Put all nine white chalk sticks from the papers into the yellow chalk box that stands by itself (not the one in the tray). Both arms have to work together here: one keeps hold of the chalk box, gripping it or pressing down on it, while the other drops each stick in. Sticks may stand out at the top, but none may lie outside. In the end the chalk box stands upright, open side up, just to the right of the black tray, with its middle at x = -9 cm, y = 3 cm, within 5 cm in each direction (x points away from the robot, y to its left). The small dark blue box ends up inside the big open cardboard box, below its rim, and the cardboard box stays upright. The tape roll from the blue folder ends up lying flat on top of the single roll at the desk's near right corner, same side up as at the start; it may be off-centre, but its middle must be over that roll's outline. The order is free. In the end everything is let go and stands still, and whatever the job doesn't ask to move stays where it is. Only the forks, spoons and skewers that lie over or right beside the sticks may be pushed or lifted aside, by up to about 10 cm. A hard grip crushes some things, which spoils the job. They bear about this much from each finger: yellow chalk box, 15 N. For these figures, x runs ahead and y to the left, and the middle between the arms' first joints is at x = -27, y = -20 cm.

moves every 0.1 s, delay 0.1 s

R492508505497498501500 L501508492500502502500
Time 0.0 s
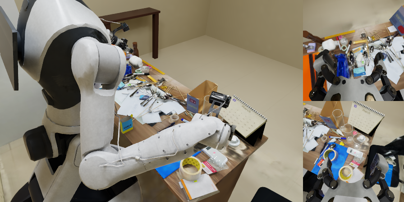C538 R564640392539560570587501451120e466622336 L469636566576557532539499408120e375627490

R485515510493497503500 L503516484500505503500
R478521515491496504500e496492489 L505522476499507504500
R476523517490495504500e498490486 L505525474498507505500
R476523515490494504500 L504524476499507504500
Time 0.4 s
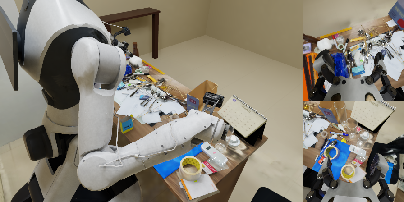C538 R559646396534567565589499454120e465621334 L470642560575560527533501406120e373627488

R476522515490495504500 L504524476499507504500
R475523516490495505500 L504527474498507505500
R476521517491495505500e507493491 L505525474498507505500
R477521516490495504500e511491490 L504525474499507505500
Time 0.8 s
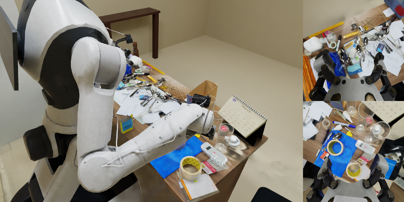C538 R549655402526578557592499460120e465620332 L472652550573565518523501403120e371627485

R475523516489494504500 L504526474499507505500
R475522516490494504500 L504525474498507505500
R477521517491494504500 L505525474499507504500
R476522517490494504500e522494496 L505526473499508505500
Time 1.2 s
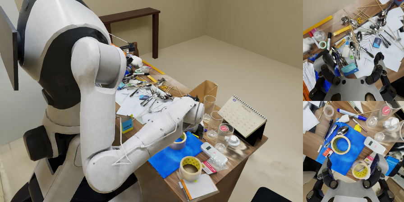C538 R540664408517587546594499466120e470618331 L473661541570570511514502401120e370627484

R478520516491495504500e526491495 L504525474498507505500
R483516511492496503500 L504523477499506504500
R488512508494497502500 L504520479499506503500
R491508507496497501500e516494498 L503518480499505503500
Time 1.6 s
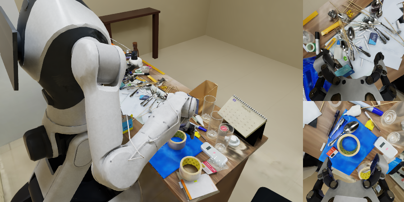C538 R532671413511593536596500472120e477616330 L475671531567574504504502400120e370627483

R493507505497498501500e518490495 L502514485499504503500
R495505503 L502510488499503502500
R497503502 L501508492499502502500
Re511491495 L502507493499502501500
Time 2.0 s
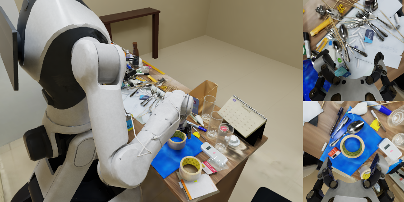C538 R530674415509594533597500474120e482614330 L475676526564577500499501400120e370627482

Re513488493 L502507493500502501500
L502506494
L502505494499502501500
L501505494
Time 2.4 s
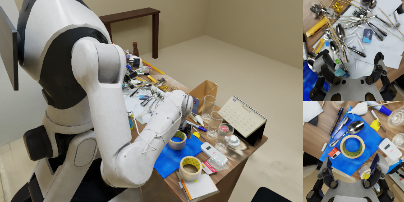C538 R530674415509594533597500474120e485611328 L476678524563578498497501400120e371627482

Re511490495 L501504495
Re513488494 L501504496500501501500
L500503497
hold
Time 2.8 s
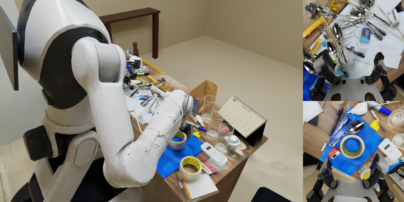C538 R530674415509594533597500474120e487609327 L476679522562578497495500400120e371627482

hold
hold
hold
hold
hold
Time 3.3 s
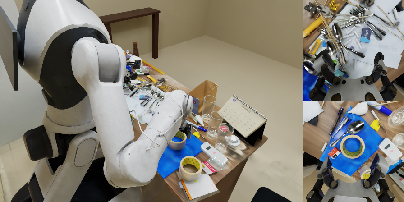C538 R530674415509594533597500474120e488609327 L476680522562579497495500400120e371627482

hold
hold
R502511504
R503523508
R501529509
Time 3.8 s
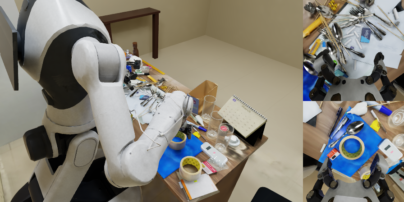C538 R530675416509594533597500474120e488609327 L476680522562579497495500400120e371627482

R501528507
R500526504
R499524502
R498514501500500501460
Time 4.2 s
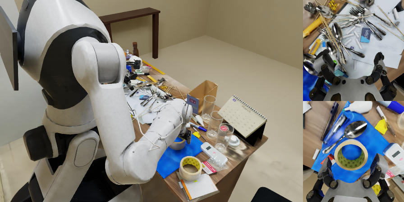C538 R531688418509594533597500474120e487614332 L476680522562579497495500400120e371627482

R499505500499500501460
R500500501500500500460
R500500501500500500460
R499500500500500500460
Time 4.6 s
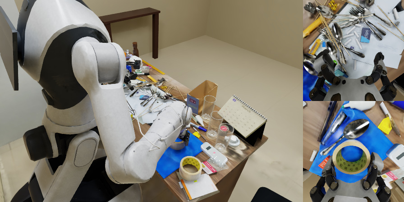C538 R531690418509594533596500474101e487615332 L476680522562579497495500400120e371627482

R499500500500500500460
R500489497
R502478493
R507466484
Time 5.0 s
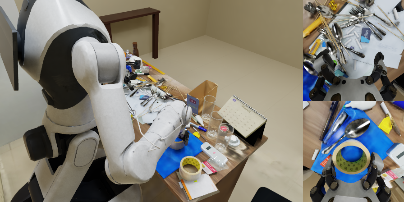C538 R530687418508594533596501474101e487614331 L476680522562579497495500400120e371627482

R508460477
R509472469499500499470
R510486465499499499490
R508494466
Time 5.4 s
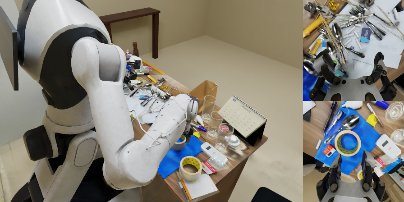C538 R534675408508594533597501474061e488605324 L476680522562579497495500400120e371627482

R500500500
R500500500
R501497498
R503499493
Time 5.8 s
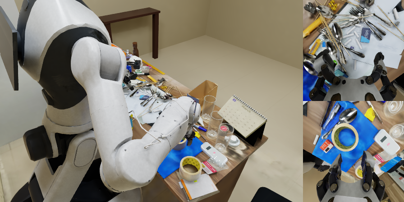C538 R535674404508594533597501474061e487602321 L476680522562579497495500400120e371627482

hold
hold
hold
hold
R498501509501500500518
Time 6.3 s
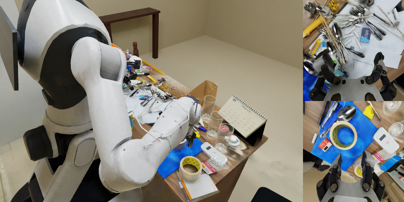C538 R535674403508594533597500474061e487601320 L476680522562579497495500400120e371627482

R496502517501500500518
R494503523500500500532
R494504525500500500523
R494506525501500500534
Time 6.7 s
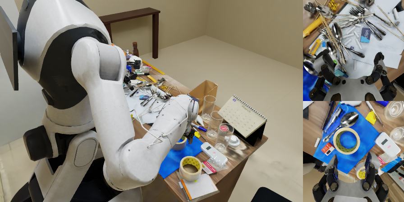C538 R533675410509594533597500474091e489604323 L476680522562579497495500400120e371627482

R494509523501500500523
R495514516501500500514
R497518510
R498521504
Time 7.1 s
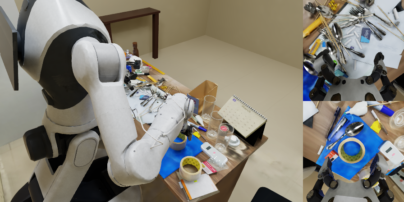C538 R532680417509594534597500474120e490610328 L476680522562579497495500400120e371627482

R498521502
R499521501
R499520501
R499512501500500501460
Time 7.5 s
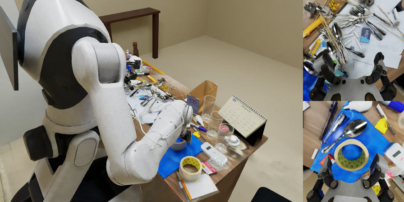C538 R531688417509594534597500474120e488613330 L476680522562579497495500400120e371627482

R499504501500500501460
R500500501500500500460
R499500501500499500460
R499500501500499500460
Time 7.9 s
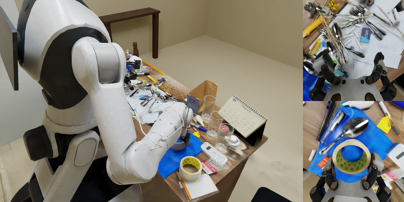C538 R531690417509594534597501474102e488613331 L476680522562579497495500400120e371627482

R499500501500500500460
R500490497
R501479493
R506467484
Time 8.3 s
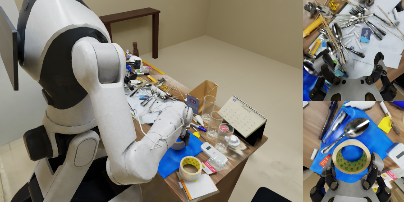C538 R531688417508594534597501474102e488612330 L476680522562579497495500400120e371627482

R508461477
R510471470
R510485466
R508493467
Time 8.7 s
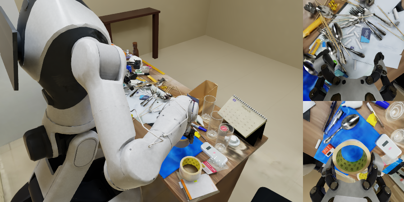C538 R534676408508594534597501474102e489602322 L476680522562579497495500400120e371627482

R508496466
R508499464
R508501465
R508501468
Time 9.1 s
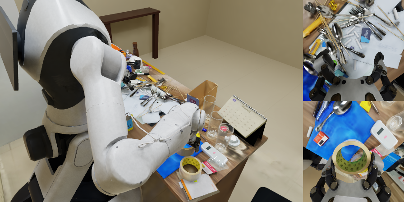C538 R537674395508594534597500475102e484596316 L476680522562579497495500400120e371627482

R507500473
R507500477
R505500481
R504500485
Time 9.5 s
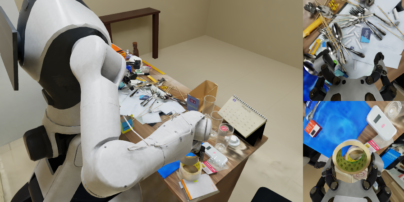C538 R539674385508594534597501475102e479594314 L476680522562579497495500400120e371627482

R503501489
R504502491
R503502492
R502501493
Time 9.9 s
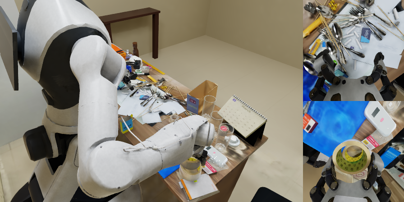C538 R540675380508594534597501474102e477594314 L476680522562579497495500400120e371627482

R502501494
R503501494
R503501494
R502501495
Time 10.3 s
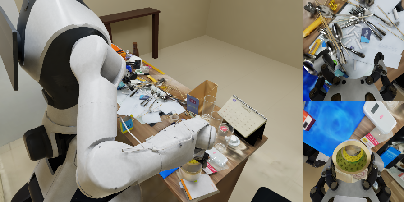C538 R541676378508594534597501474102e476594313 L476680522562579497495500400120e371627482

R501500497
hold
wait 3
R500503499
R500506499
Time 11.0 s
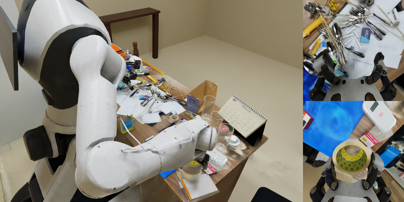C538 R541676377509594534597500474102e476594313 L476680522562579497495500400120e371627482

R499505499500500500520
R500502501500500500520
R500500501500500500517
hold
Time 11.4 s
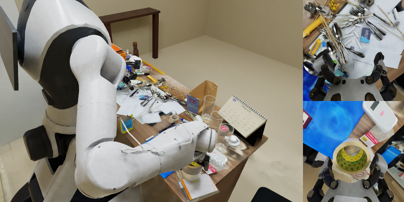C538 R541677377509594534597500474118e476594313 L476680522562579497495500400120e371627482

hold
hold
hold
R500487501505499499500 L488504500500501505470
R500474501509497499500 L475507499501503510470
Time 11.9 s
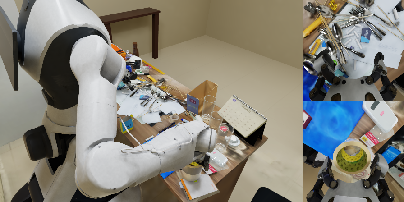C538 R541676377509593535597501475120e475594313 L475680522561579496495500400116e371627482

R497472505512497498500 L467508500502503513460
R493475510513497497500 L465509501502503513460
R491482510511498498500e484492495 L471508501501503511463e486493513
R487491516511498498500e487493496 L477508501501503509460e489493515
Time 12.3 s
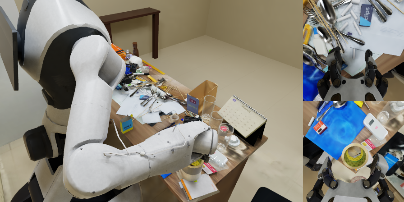C538 R539666380509586551598502479120e467594313 L462684522546589496490500400062e368626484

R480499523512497498500 L481509500501503509462
R476502525512497498500 L483509499501502509475
R477502527512497498495e487500501 L491505500501501505490
R477501530513497498495e492496499 L498501501e494495511
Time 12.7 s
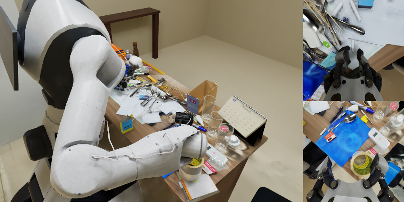C538 R533665390511575565599500483119e461595313 L455687521535594495487500401019e365624488

R475503526511497499500 Le494494513
R475503526511494500500
R475502528511491500500e509498498
R484502518507494500500e516490494
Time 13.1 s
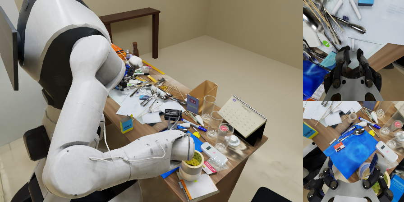C538 R524665401507563577600500491115e459595313 L455687522534594496487500401019e364623491

R484504512503490501492
R482504516504484502492 Le495495511
R481502520505481502490e544492500 Le494494512
R482502520505482501494e550488501
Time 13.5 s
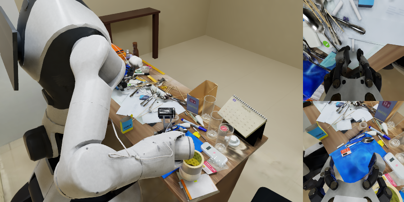C538 R517666408492556582600502508107e469593312 L455687522534594496487500401019e363622493

R480504518504481501491
R479504518505481501494
R481503519505481501492e544498514
R482503520505482501495e542502517 Le495494511
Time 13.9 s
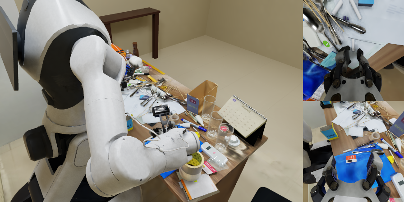C538 R508667416469549581594502534097e485592315 L455687522534594496487500401019e362622494

R484503518504481500492 Le495494512
R483502518504481501494
R488500519503482500493
R489499517502482500500e531507525
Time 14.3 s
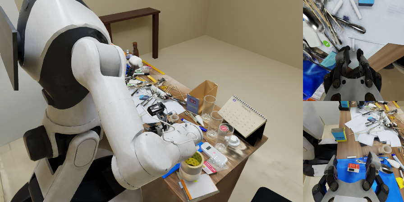C538 R501668422447545572581501559088e497597323 L455687522534594496487500401019e362621496

R490499516501482499495e542495527
R491502512499481498500
R491501512500480498495 Le496495509
R491500513500480499500 Le496494510
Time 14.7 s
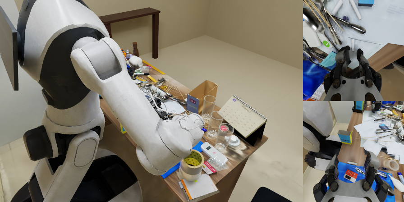C538 R496668428430544556563500578082e510597334 L455687522534594496487500401019e361620497

R491500514500480499494
R491501514500481498500
R491501513500481498494
R489501513500480499500
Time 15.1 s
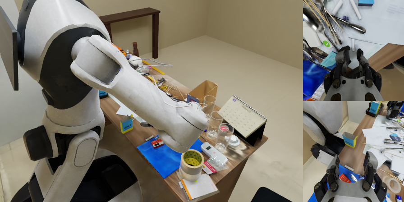C538 R491669433418545535539500592075e523595350 L455687522534594496487500401019e361619499

R490501513499480498495
R489501513499481498500 Le497495508
R490502512500480499494 Le497495508
R489502512500481499500
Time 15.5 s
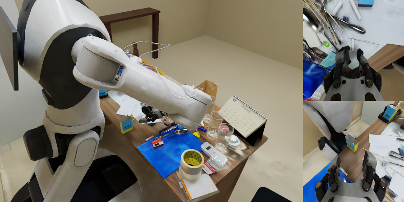C538 R487669437412546511512500599069e529593368 L455687522534594496487500401019e360619500

R494501508500489499500e506488537
R495501507500491499500e505486534
R497503504499489498500
R494501507500488499500
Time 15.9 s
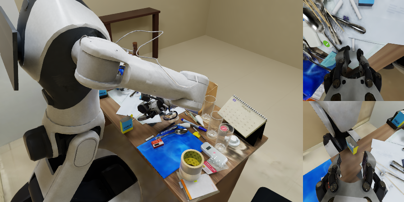C538 R484669441411546495494499600066e531590383 L455687522534594496487500401019e360618501

R496502505499492499500
R497501504499494499494e499489526 Le498496506
R497501503500494500494e498486527 Le498496507
R499502503500492498500
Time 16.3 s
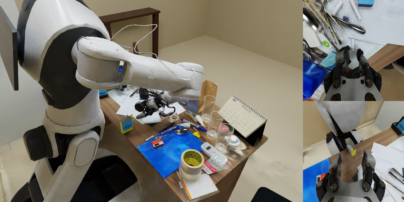C538 R481670443412546485483499599062e530588394 L455687522534594496487500401019e360618502

R498502503499493499500
R497501504500494499500
R498501502500496499500e497493515
Re499493510
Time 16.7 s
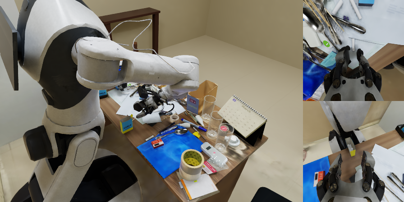C538 R480670445414547477474500597060e529586401 L455687522534594496487500401019e360617502

R502501499
hold
hold
hold
